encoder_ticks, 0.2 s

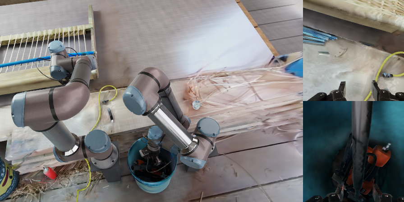R joints 143 -43 160 -204 -81 121, -7 4 -58, -16 5 -99, 91 39 -12, 55. L joints 93 -92 120 -118 -90 163, 423 435 250, 0 0 -100, 36 -93 0, 49. Camera -491 78 1363, 55 -7 -83, -13 -99 0
3677,1560,3865,-277,1129,3421,55,3107,996,3411,709,1022,3899,49

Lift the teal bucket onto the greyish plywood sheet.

3672,1462,3881,-194,1128,3416,55,3107,996,3411,709,1022,3899,50
